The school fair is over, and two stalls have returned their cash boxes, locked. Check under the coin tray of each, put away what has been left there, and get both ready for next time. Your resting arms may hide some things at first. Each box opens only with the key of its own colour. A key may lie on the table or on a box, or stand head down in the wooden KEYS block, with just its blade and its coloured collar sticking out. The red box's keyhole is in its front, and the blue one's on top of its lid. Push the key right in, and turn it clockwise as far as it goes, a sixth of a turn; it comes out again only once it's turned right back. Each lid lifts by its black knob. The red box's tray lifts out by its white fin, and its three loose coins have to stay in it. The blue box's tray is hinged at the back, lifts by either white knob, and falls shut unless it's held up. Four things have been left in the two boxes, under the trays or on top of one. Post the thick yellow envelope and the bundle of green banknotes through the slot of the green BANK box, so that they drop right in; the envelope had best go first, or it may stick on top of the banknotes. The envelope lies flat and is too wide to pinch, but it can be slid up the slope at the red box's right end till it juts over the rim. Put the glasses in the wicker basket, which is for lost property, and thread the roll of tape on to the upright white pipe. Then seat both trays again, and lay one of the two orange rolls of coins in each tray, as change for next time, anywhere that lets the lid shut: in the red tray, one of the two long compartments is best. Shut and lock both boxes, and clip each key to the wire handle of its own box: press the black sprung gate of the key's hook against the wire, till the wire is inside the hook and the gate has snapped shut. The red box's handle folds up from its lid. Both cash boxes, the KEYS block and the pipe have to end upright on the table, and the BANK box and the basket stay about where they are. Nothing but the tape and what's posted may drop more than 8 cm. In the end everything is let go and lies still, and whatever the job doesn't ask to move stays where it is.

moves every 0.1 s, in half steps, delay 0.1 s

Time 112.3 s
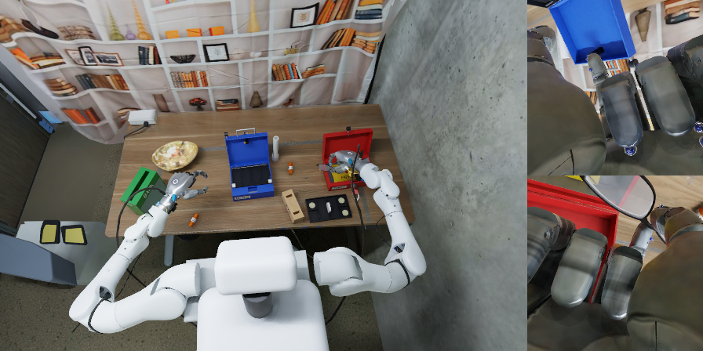C562 R573802424464593502488498401004e613748299 L438781395556575536496459591036e373737267

R443474480488506521499 L564480503520520514500e506524523
R445476478488506521499 L564482503518520515500e509532521
R443476477488506521499 L564476506520518514500
R443476477488506521499 L565474504521518515500
R443476477488506521499 L565478504521520515500
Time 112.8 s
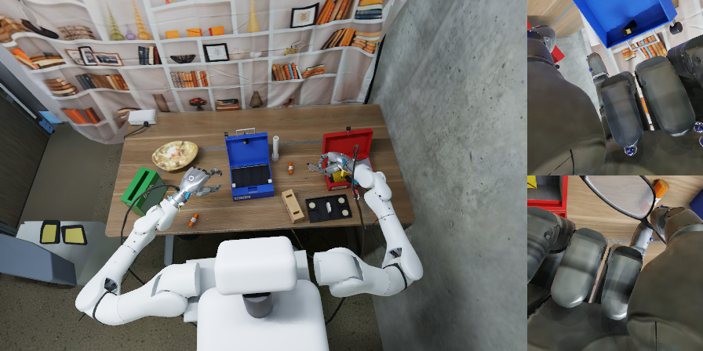C562 R559796419447585495484484403004e611752297 L453777395551576541518445581036e373741273

R445476478488508521499 L565478504523520516500e509524533
R443476480488508521499 L564478503523518516500e511530530
R443474477488506521499 L567476503521518515500
R443474477488506521499 L567476503523518516500
R443476477489506522499 L567476503523518516500
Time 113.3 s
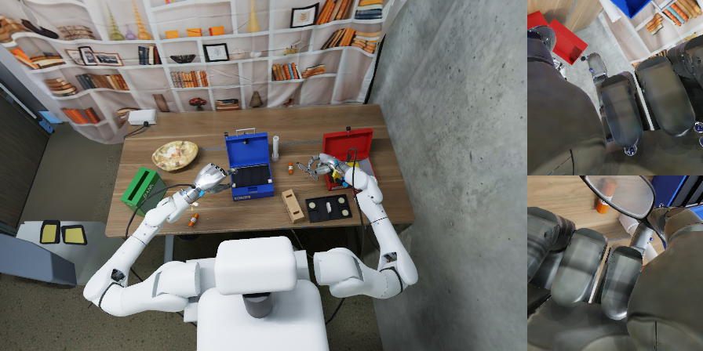C562 R546790414432572490482470406004e608756294 L468773396545575548540435565036e375746282

R443476477489506522499 L567476503523518516500
R443476477488506521499e490512493 L567476503525516517500
R442474479488506521499e489512495 L567476503525516517500
R443478477488506521499 L569476500525516517500
R441478476487506522499 L568476501523516519500
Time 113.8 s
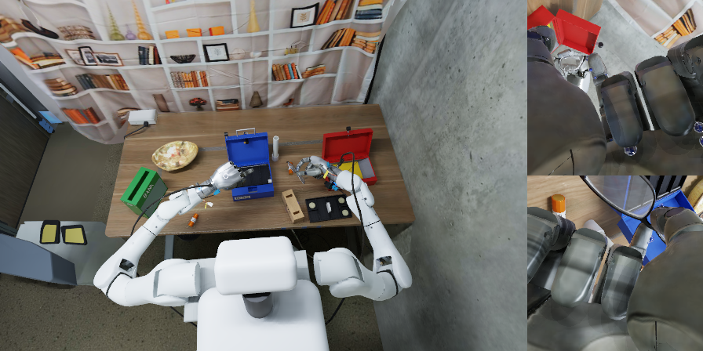C562 R532784408418556488483457411004e605760292 L483769397540572557558432544036e378750291

R463484486494504513499 L543482498513512509500
R468484490495504511499 L537482499514510508500
R466484489494504513499 L538488502516508512500
R463484486492502514499 L543486498515510510500
R479490492495502507499 L527488500508506506500
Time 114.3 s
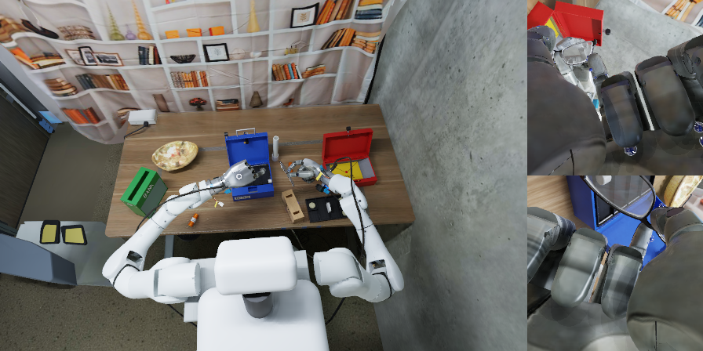C562 R523781405411545488486449415004e601765291 L493766397538567564569434529036e381753298

R483492493497502505499 L522490501507504505500
R480490493497502508499 L522492501508504506500
R480492493497502508499 L523492499508506506500
R485492494497502505499 L520494499508506506500
R485492494497502505499 L517494500507504505500
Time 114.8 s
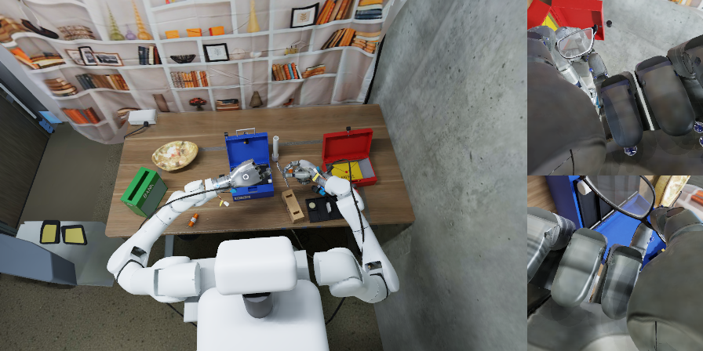C562 R519779404409540488486445417004e598767291 L498765397537565566573436523036e383754303

R485492494498502506499 L517494500507504505500
R485494494498500506499 L517494500507504505500
R487496494 L513494499505502503500
R493498495 L508496499
R497498498 L504498498
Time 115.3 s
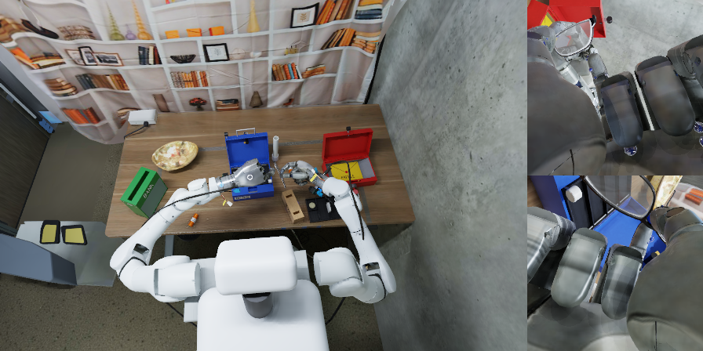C562 R516778402408537488488444418004e596768290 L500764397536564568576437519036e384755305

hold
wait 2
L520502507499494504500
L541508512499488509500
L552506510499490509500
L547506506498492506500
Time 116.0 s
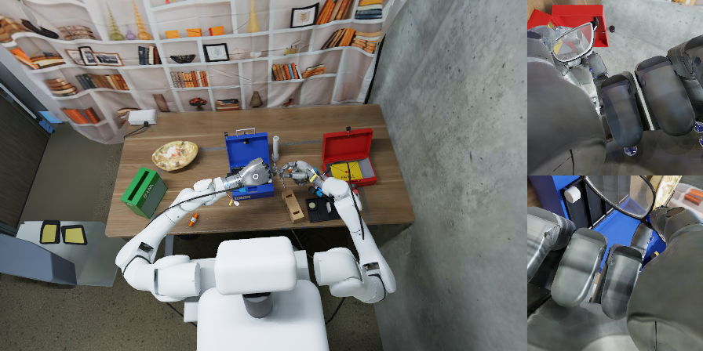C562 R516778402408537488488444418004e596768290 L505765399529566570577441524036e387757307

L530504506499496504500
L521508505
L514510512499498502500
L511514512
L507508507
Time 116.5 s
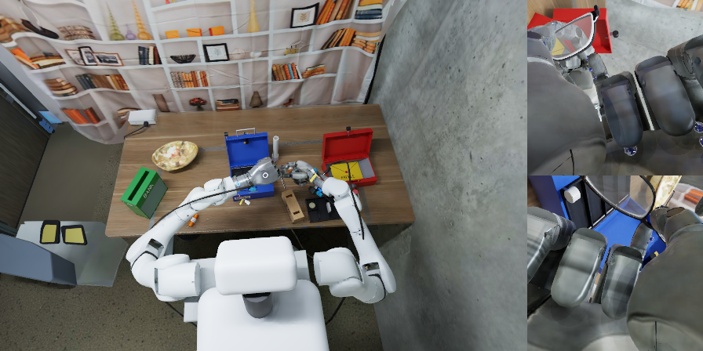C562 R516778402408537488488444418004e596768290 L511767401524567570578444527036e393761312

L504508508
L505508511
L505510511
L505510511
L503508507
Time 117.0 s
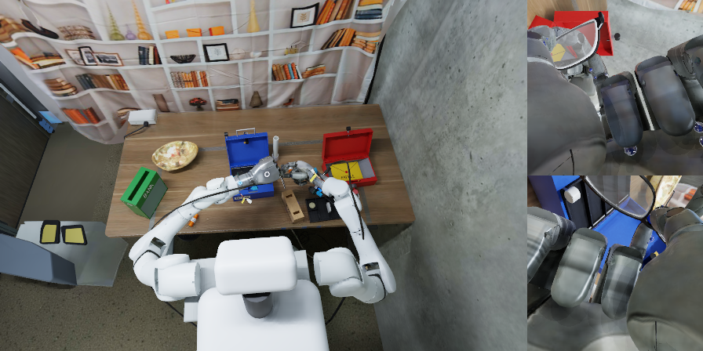C562 R516778402408537488488444418004e596768290 L512770403524567570578444527036e395762313

L502504504
hold
hold
hold
L499500502500498500463
L499500502500500500463
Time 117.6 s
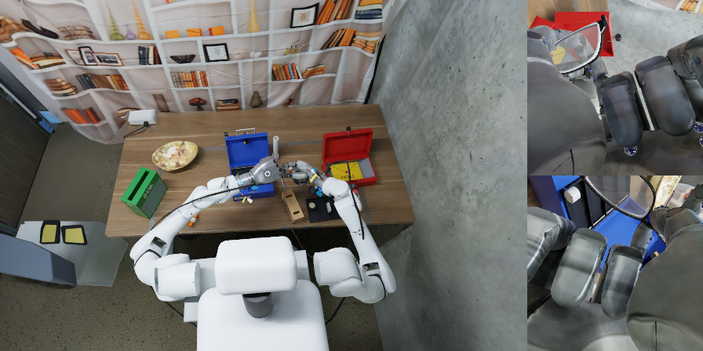C562 R516778402408537488488444418004e596768290 L512770404524567570578444527010e396762313

L500500500500500500491
hold
hold
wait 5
R500500500499500502529
R500500500499500502529
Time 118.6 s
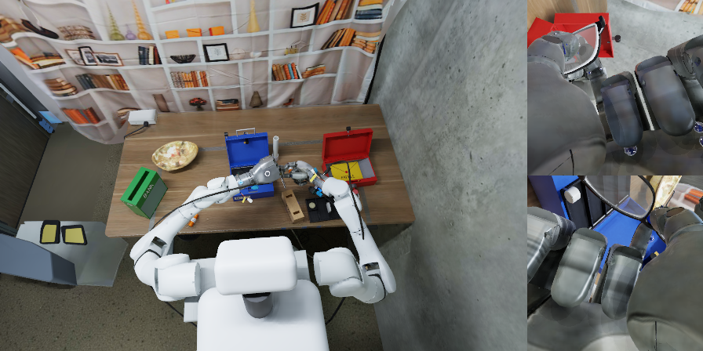C562 R516778403408537488488444418010e596768290 L512770404523567570578444528002e396762313

R500498500500500500519
hold
hold
hold
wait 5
R524490504 L476510496
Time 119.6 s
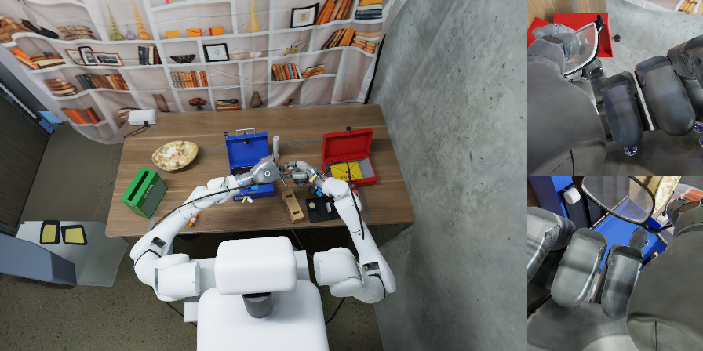C562 R516778402408536488488443418028e597768290 L512770404524567570578444527002e394761312

R549480507 L451520493
R566490514505504493500 L433528502496494499500
R562506512507504490500 L430522512496488495500
R555526509509502484500 L431514522494482491500
R554536511512502479500 L431518525492480490500
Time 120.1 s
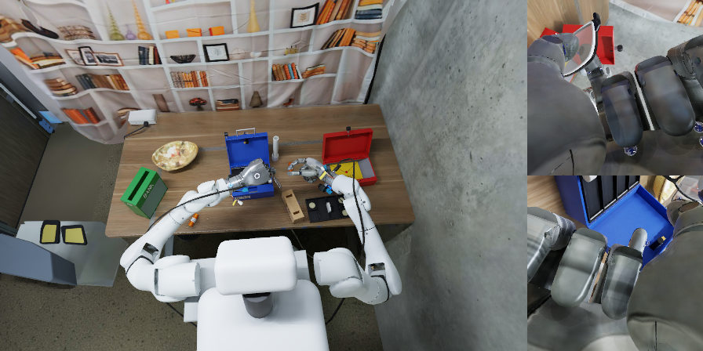C562 R529777405410544492483449416028e601765289 L499775404523569569574442533002e389759305

R552540510513500478500 L432516528492480490500
R552540510512500479500 L430518527491478489500
R554540511511500478500 L429516528491478489500
R554540511512498476500 L430516527491478489500
R554538511512496476500 L429516528491478491500
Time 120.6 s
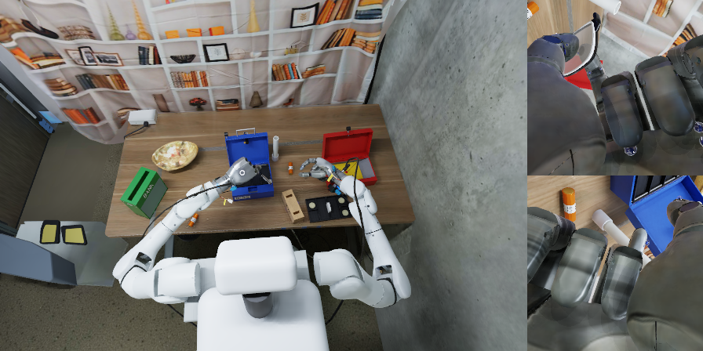C562 R542785409421562498474465410028e605760285 L484779410519572567561438550002e385759296

R552540510512496476500 L432516528491478491500
R554542511512496476500 L429516528490476490500
R553542508509494477500 L430516527490476490500
R555542509509492477500 L430516527491476491500
R554540511510492475500 L430516527491476491500
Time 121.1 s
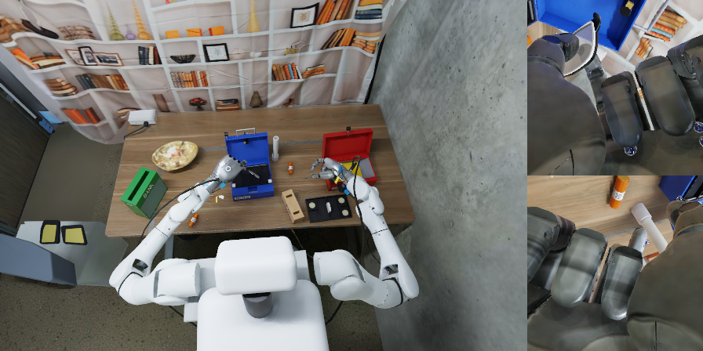C562 R556794413437577503473481405028e609755286 L469783415513577563544439565002e385759290

R554540511508490474500 L430516527489474492500
R550542508506488475500 L430516527489474492500
R554542511504488476500 L430514527490476490500
R552540512504488476500 L430514527490476490500
R552540512504488476500 L430514527490474493500
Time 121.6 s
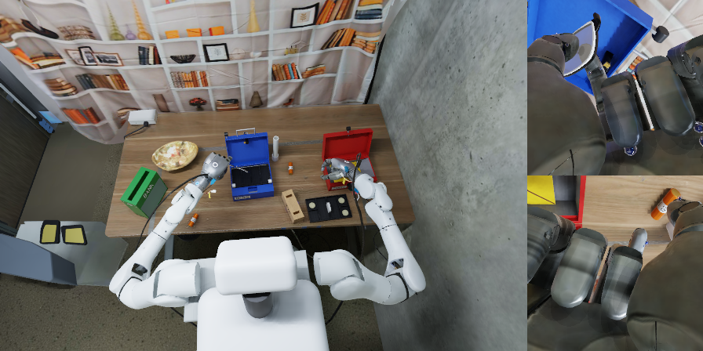C562 R569803416456590504480494402028e612750290 L453788421508582557525443579002e385760287

R552540512503486475500 L431512525490474493500
R554542511503486475500 L431514525490474490500
R554540511502486477500 L430514527490474490500
R552542510499484477500 L430514527489474492500
R554540514498484474500 L431512525489474492500
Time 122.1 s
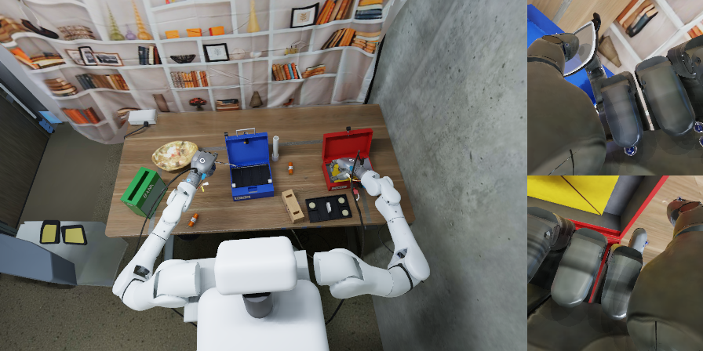C562 R582811420476597502493500400028e615746297 L438793426503587549503451587002e388763287

R531526507499490484500 L432508528489474492500
R510512500 L430508529489474492500
R498506496 L430508529491472491500
R500504497 L429508528491472491500
R498504496 L433510526489474492500
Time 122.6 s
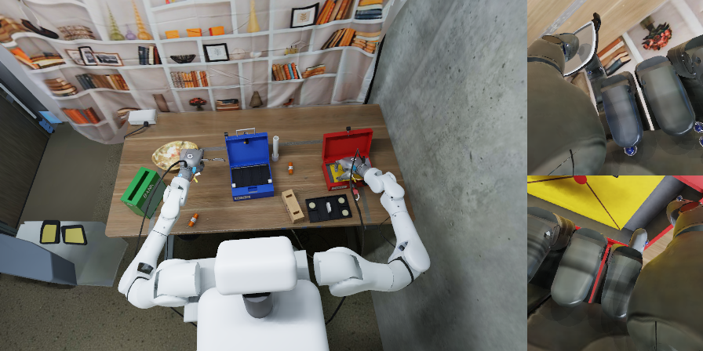C562 R587814421483598501497501400028e615744301 L423797432500592540480461590002e391765290

R498504496 L432508528489474492500
R498502499 L432506528490472490500
R500502497 L432508528490472490500
L432508528489472492500
L432508528489472492500
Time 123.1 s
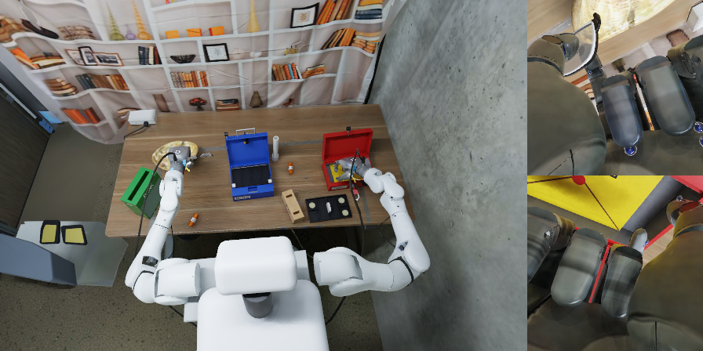C562 R586814421483598501497500400028e615744301 L407801438499596529457474586002e394767297

L434508527489472492500
L434510527489472492500
L434510527490474490500
L434510527490474490500
L433510526489472492500
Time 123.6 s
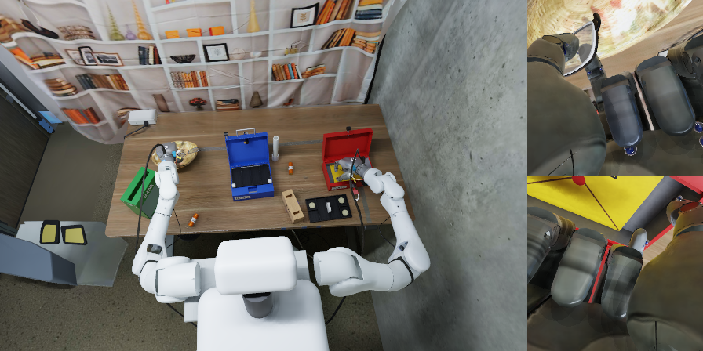C562 R587814421483598501497500400028e615744301 L391805443502598519437487576002e398766308

L434510527489472492500
L441512525490474490500
L442514523490476490500
L462522515493484495500
L479530509497490498500
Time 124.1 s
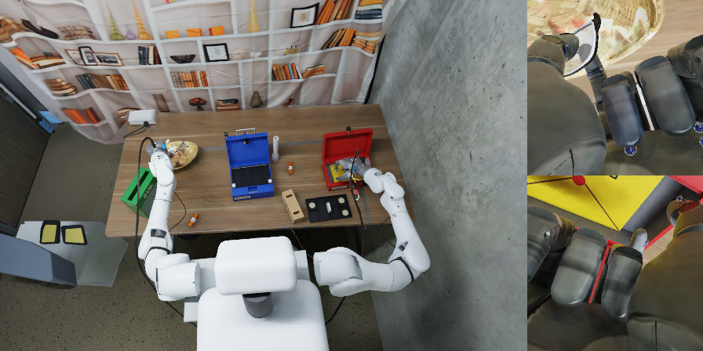C562 R587814421483598501497500400028e615744301 L379809448505599511423497564002e401763319

L493538503
L494534501
L496526499
L497514500
L497512500
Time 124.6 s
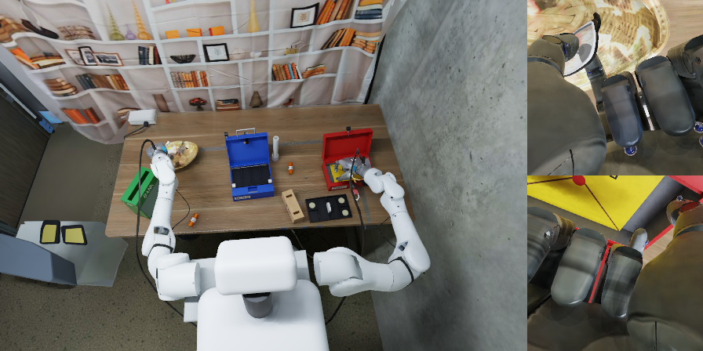C562 R587814421483598501497500400028e615744301 L378817449506599510421498562002e403763321

L497514500
L497514500
L497514500
L497514500
L498512499
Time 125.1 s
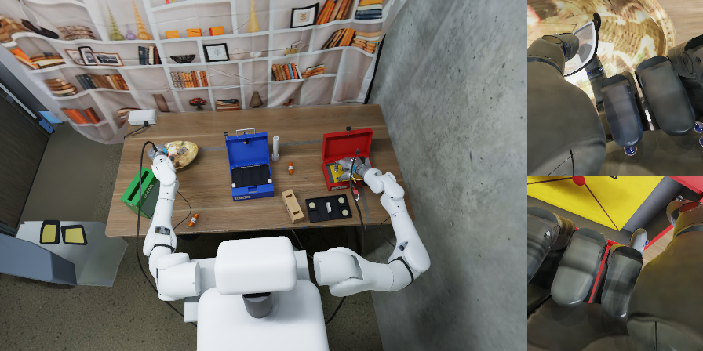C562 R587814421483598501497500400028e615744301 L378821449506599510421498562002e404763322

L497506500
hold
hold
L497496500
L499496502
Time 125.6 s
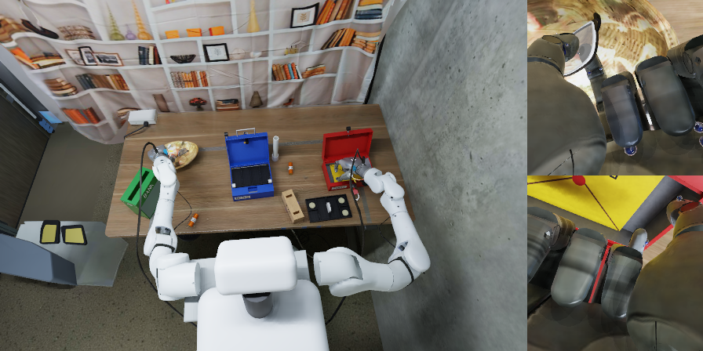C562 R587814421483598501497500400028e615744302 L378822449506599510421498562002e405763322

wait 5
R486510517500500500471
R473518532500500500471
R467524536499500502494
R472524529
R485516518
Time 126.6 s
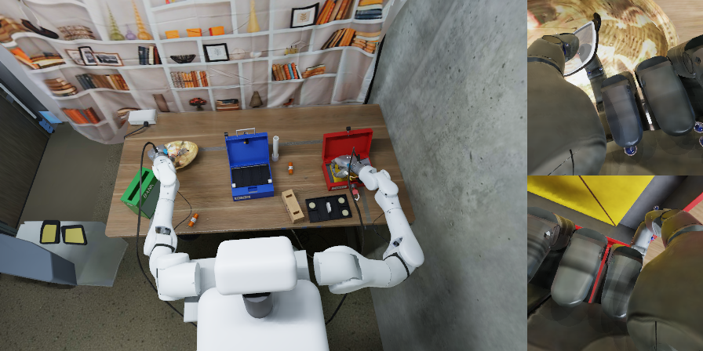C562 R582818426482598500497500400000e612747306 L378821449506599510421498562002e405763322

R490518510
R495524507
R494526505
R497520505
R498516503
